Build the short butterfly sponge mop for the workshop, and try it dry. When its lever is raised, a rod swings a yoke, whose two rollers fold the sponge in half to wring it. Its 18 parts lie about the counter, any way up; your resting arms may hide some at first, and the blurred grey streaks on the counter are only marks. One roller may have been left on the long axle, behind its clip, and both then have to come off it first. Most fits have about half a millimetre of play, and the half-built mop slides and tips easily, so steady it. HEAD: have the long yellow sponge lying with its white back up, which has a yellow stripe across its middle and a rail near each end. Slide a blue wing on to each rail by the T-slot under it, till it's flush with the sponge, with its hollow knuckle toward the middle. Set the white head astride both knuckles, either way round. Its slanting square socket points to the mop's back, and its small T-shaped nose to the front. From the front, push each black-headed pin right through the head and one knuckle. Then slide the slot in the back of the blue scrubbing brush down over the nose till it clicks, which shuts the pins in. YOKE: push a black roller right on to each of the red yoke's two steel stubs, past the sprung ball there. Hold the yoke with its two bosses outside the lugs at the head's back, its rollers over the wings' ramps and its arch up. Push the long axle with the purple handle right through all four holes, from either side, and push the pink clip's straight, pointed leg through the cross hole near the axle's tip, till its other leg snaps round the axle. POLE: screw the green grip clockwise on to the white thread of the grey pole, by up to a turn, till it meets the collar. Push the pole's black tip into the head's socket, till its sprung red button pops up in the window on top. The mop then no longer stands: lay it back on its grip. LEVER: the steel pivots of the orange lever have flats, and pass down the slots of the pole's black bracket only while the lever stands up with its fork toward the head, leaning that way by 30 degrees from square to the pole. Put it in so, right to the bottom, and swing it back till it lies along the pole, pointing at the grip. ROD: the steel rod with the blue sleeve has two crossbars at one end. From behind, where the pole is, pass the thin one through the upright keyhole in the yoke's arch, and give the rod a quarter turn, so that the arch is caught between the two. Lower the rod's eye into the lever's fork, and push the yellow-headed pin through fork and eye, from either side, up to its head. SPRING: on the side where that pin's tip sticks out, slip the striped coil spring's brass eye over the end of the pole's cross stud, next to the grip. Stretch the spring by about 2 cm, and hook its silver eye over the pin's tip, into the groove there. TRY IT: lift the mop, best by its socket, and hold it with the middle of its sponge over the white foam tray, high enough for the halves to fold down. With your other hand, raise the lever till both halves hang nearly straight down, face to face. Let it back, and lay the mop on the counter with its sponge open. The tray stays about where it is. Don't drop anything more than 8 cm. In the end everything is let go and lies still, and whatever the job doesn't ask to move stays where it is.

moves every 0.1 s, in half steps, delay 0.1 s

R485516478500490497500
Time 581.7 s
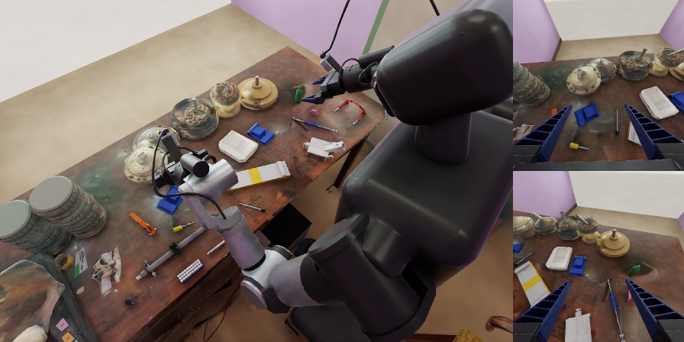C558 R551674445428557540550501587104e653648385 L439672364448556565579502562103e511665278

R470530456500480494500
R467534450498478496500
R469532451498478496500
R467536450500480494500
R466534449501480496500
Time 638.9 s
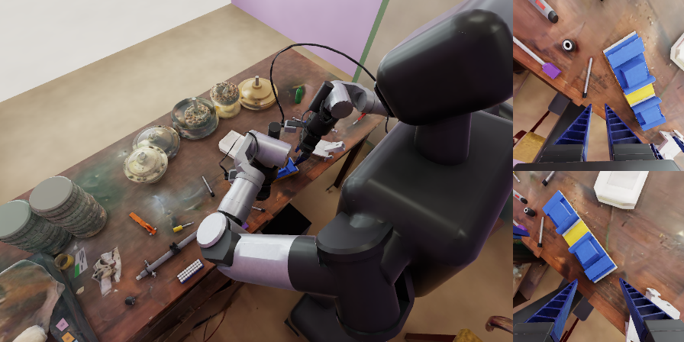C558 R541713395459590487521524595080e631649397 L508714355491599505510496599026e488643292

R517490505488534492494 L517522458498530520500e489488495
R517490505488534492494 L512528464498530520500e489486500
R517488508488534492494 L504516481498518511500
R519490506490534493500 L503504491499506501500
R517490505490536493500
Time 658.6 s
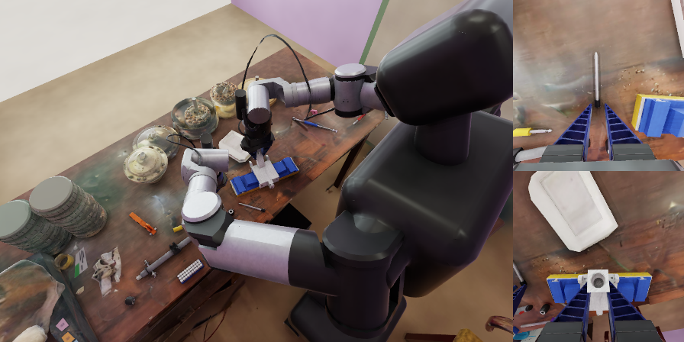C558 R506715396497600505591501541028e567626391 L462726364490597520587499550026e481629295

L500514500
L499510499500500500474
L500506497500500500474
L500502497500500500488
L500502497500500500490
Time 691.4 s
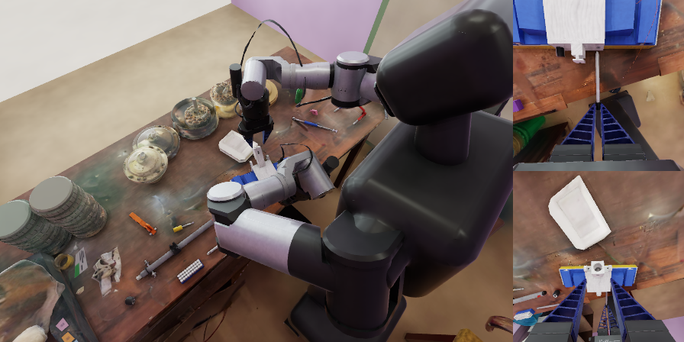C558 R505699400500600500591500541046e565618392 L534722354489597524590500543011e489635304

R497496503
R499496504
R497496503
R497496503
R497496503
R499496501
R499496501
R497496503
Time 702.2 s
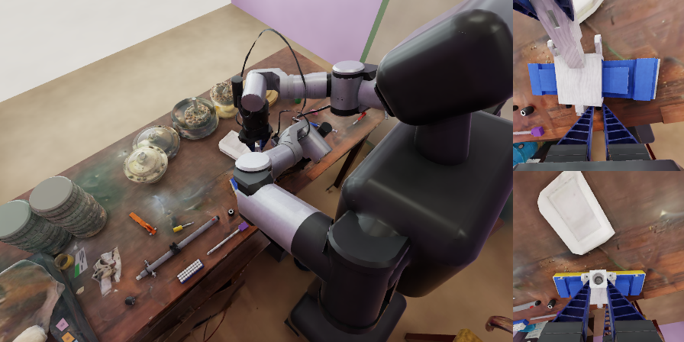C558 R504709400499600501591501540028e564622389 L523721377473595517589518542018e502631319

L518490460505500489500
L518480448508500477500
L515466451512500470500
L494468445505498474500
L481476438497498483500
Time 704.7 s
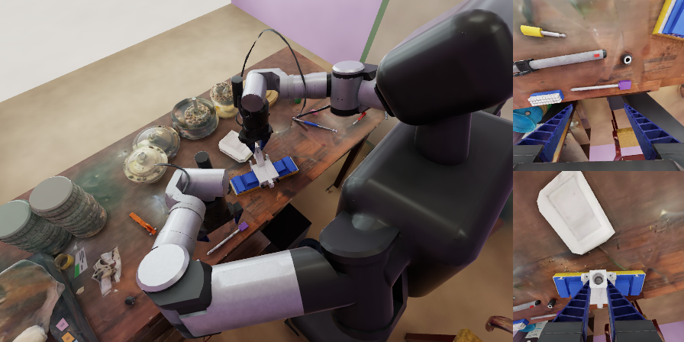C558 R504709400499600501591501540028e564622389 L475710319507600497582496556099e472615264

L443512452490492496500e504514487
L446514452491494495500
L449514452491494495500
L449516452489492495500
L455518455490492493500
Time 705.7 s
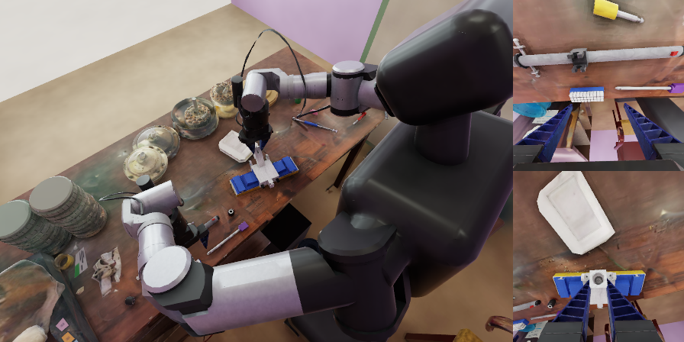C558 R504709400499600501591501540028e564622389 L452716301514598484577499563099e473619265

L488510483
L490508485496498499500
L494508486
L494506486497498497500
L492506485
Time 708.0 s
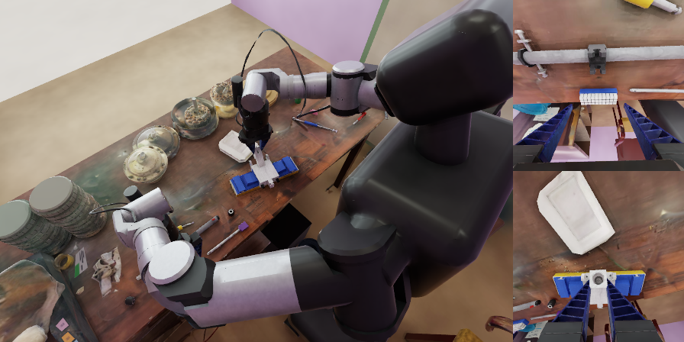C558 R504709400499600501591501540028e564622389 L449720295517597481576500565099e473622268

L505518494
L504514496
L501516499
L503516497
L501514496
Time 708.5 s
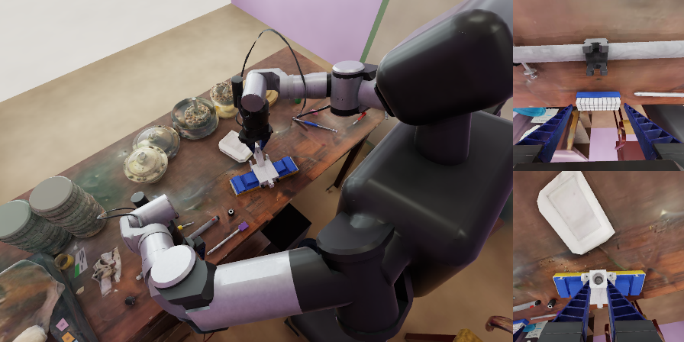C558 R504709400499600501591501540028e564622389 L450725294516597481576500565099e474624267

L500514497
L501514499
L501512499
L500508497500500500460
L499504499500500500460
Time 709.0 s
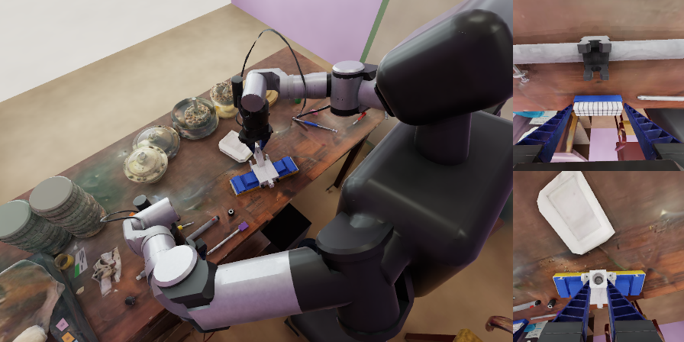C558 R504709400499600501591501540028e564622389 L451728293516597481576500565092e475626267

L499500501501500501460
L499500501501500501460
L499500501500500500460
L499500501500500500460
hold
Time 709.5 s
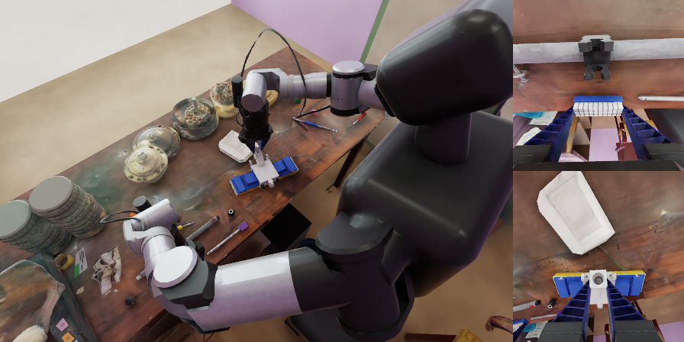C558 R504709400499600501591501540028e564622389 L451728293516597482576500565083e475625266

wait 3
L504478507501500501490
L510454512504502504490
L524458533514504508490
L540474551520506511490
L550484552520506511490
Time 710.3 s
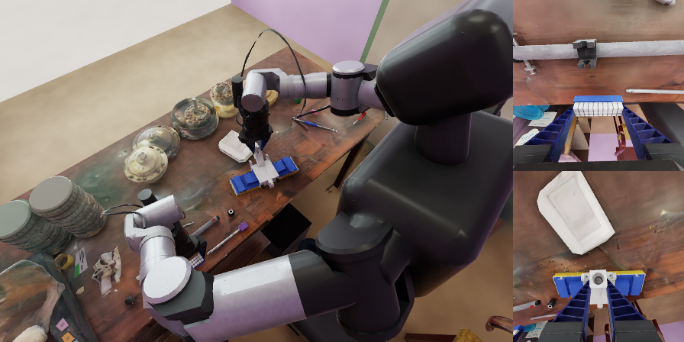C558 R504709400499600501591501540028e564622389 L454721297511599488576500565083e474620260

L551484554522506512490
L551484554523506511490
L551486554523508511490
L548488554522506512490
L553488555523506513490
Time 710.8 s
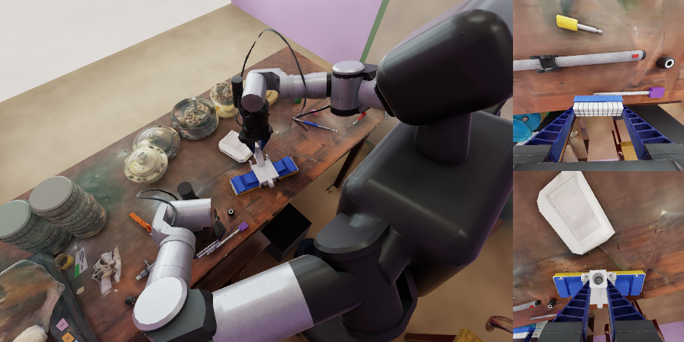C558 R504709400499600501591501540028e564622389 L465718311499600508579497561083e474616252

L548488551522506512490e508514483
L550490549522506512490e509522484
L551492554524506512490
L550494546522506509490
L547494547522506512490
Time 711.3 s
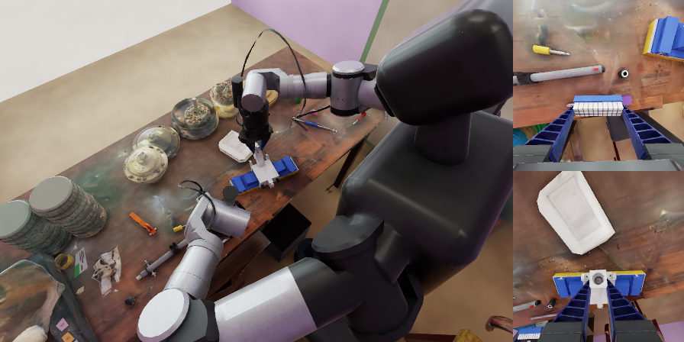C558 R504709400499600501591501540028e564622389 L476715325487595528582495557083e476619249

L548496554525506515490
L544498541520506508490
L542502537522504509490
L543502548526504516490
L542506528516504507490
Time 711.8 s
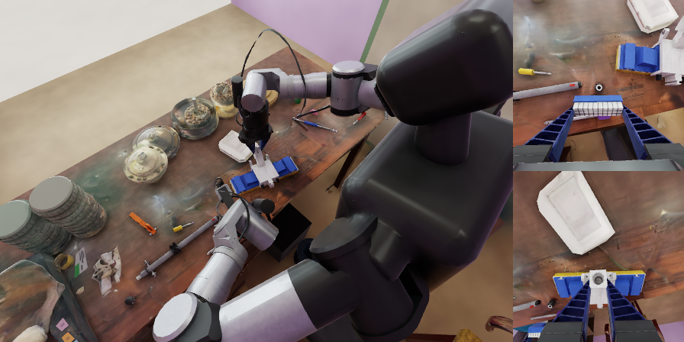C558 R504709400499600501591501540028e564622389 L486714338476584549585494552083e480629248

L535508527519504509490e534552488
L534506543529506519490e552570483
L542514540530506515490
L535518533530504515490
L528524526529504516490
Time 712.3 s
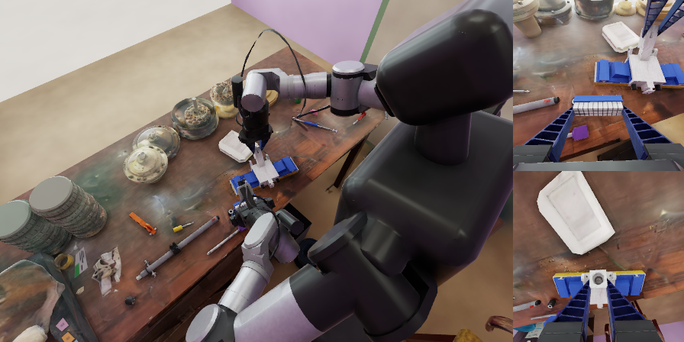C558 R504709400499600501591501540028e564622389 L495714349468564570589495545083e491645245

L525528518527504517490
L513530509529504519490
L506532505530506517490
L497534497522504515490
L493534493512500511490e542522499
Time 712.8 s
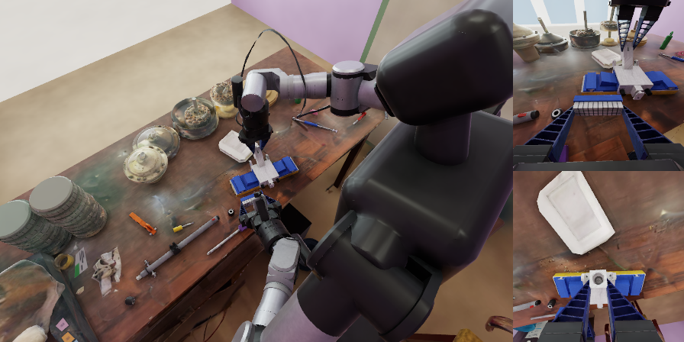C558 R504709400499600501591501540028e564622389 L499718355465535587592497539083e508657240

L491524495510500507490e526516505
L494514495506500503490
L496514496
L499514501
L499516501
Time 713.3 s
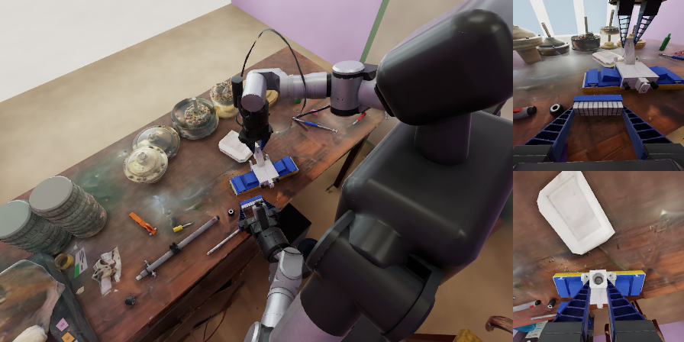C558 R504709400499600501591501540028e564622389 L498723354464528589592499538083e513660240

L500514500
L500508500
hold
hold
hold
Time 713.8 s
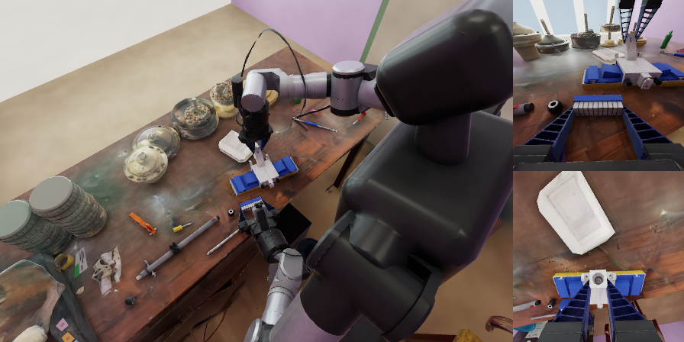C558 R504709400499600501591501540028e564622389 L498726354464528589592499538083e514661241

hold
L501500501501500501514
L501500501501500501512
L500500500500500500509
hold
hold
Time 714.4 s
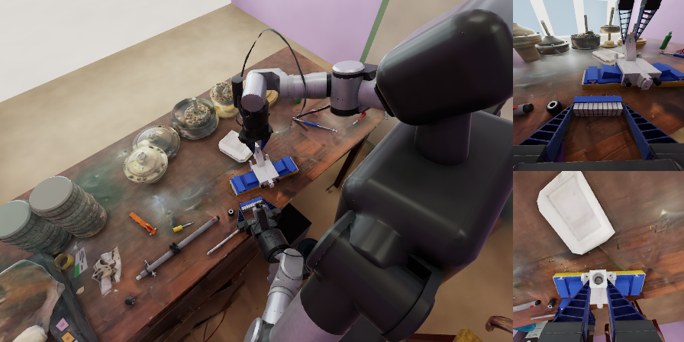C558 R504709400499600501591501540028e564622389 L498725354463527589592499538093e514661241

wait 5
L512492473
L520484450
L520492458
L513492477489500495500
L511488480480500492500
L507478493476500488500
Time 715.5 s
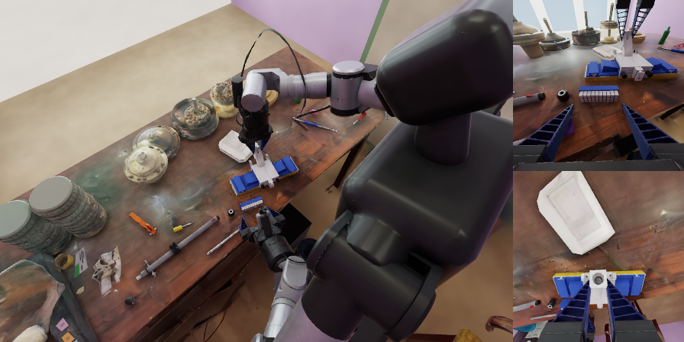C558 R504709400499600501591501540028e564622389 L501723345464534587592500538093e513657235

L503480503470500485500
L499472513470502485505
L502472516470502485505
L502474518471502487506
L499478518470502488500
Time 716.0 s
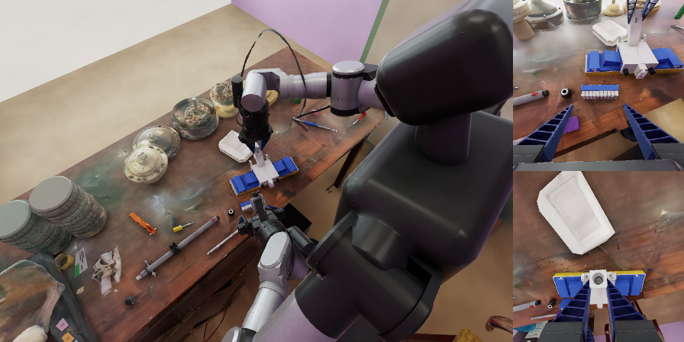C558 R504709400499600501591501540028e564622389 L501720345470562572592499539098e500650239

L494480519470502488500
L495482520471502490500
L491484519470502491500
L492488520470500488500
L489492515483500495500
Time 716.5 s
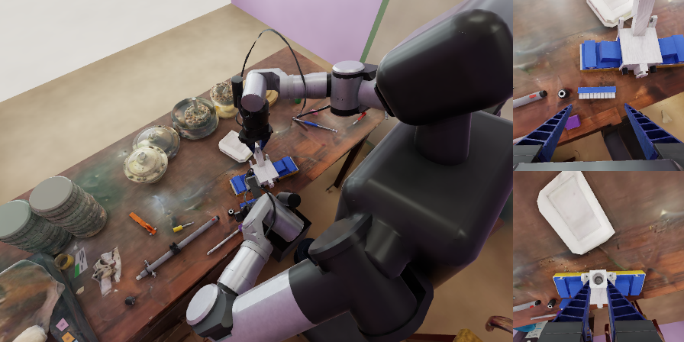C558 R504709400499600501591501540028e564622389 L502718348480584550593499538101e488646255

L490494510
Le507508496
Le507508496
hold
hold
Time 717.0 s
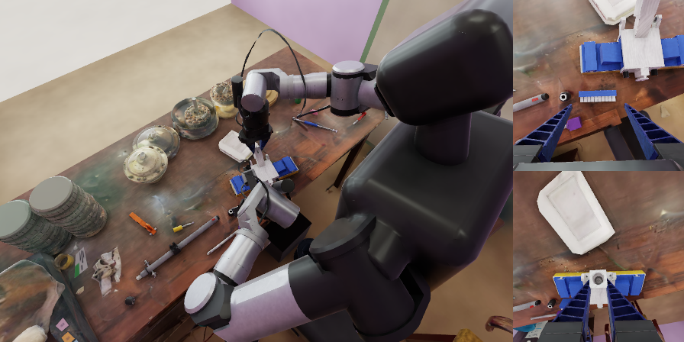C558 R504709400499600501591501540028e564622389 L501716349482587546593500537101e486646260

hold
L495518506501498501500
L493530513
L497534509499496499500
L499520504
L499516504
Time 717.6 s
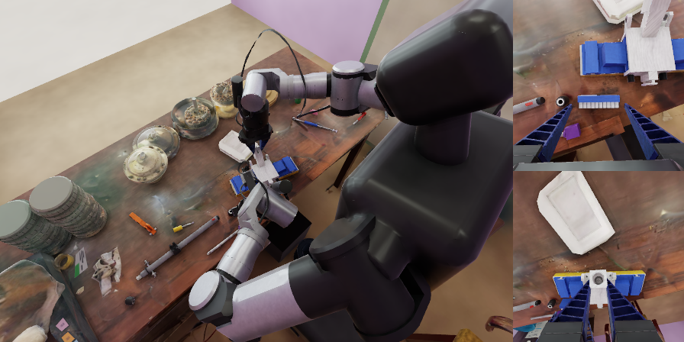C558 R504709400499600501591501540028e564622389 L499721352480586546592500539101e488648262

L497516506
L497516506
L500514506
L500512506
L499512507
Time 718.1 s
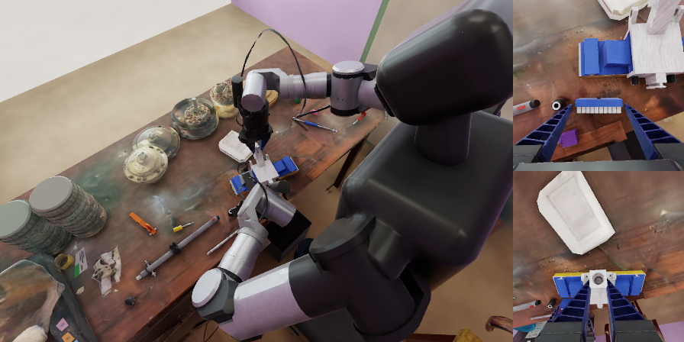C558 R504709400499600501591501540028e564622389 L498724353480587546592500540101e489649263

L497512506
L500508503500502500460
L501504501500502500460
L501502499500500500460
L501502499500500500460
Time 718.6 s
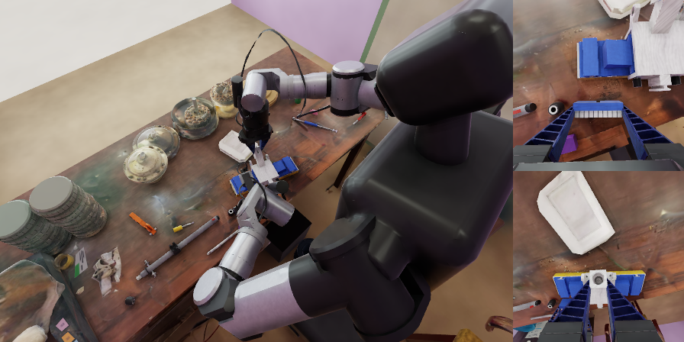C558 R504709400499600501591501540028e564622389 L498726354480586546592500539083e489650264

L501502499500500500460
L501502499500500500460
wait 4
L503480500
L503458500
L521436522
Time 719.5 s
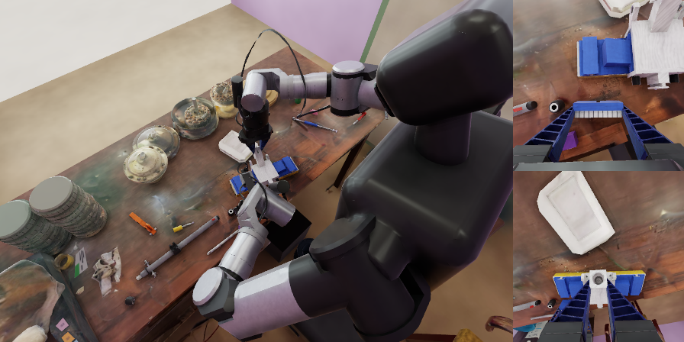C558 R504709400499600501591501540028e564622389 L499724353481587546592500539083e489650265

L538430541501498501490
L554444551
L547462547
L541474538500498500490
L522484523e518512531
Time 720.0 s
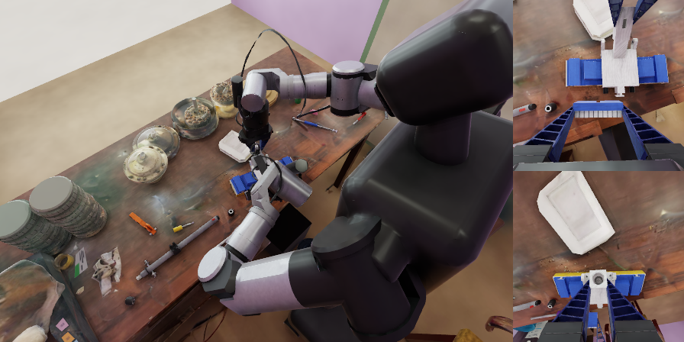C558 R504709400499600501591501540028e564622389 L509712362480587545591500541083e490651276

L518494519
L518502519
L520502519
L515502514
L510502512
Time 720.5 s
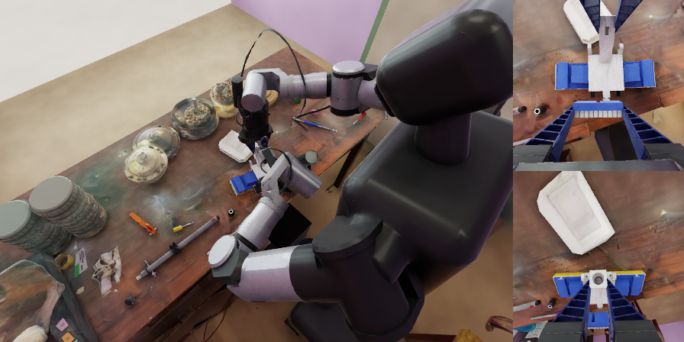C558 R504709400499600501591501540028e564622389 L515711367480587545591500541083e495653283

L509502511
L509500511
L509500511499498501490
L509500511
L506500508
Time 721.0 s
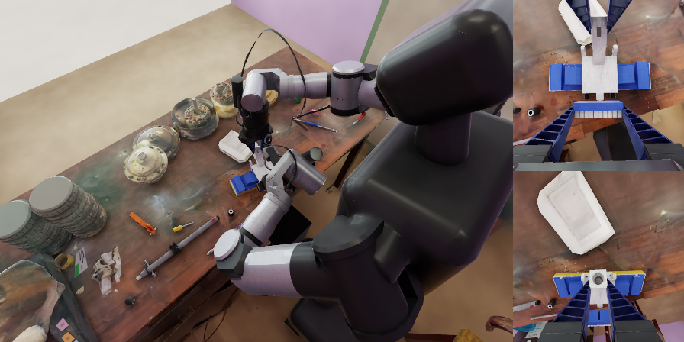C558 R504709400499600501591501540028e564622389 L518712369479587544591501542083e497654286

hold
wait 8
L500502500
L500504497
L501504496
L501506496499498499490
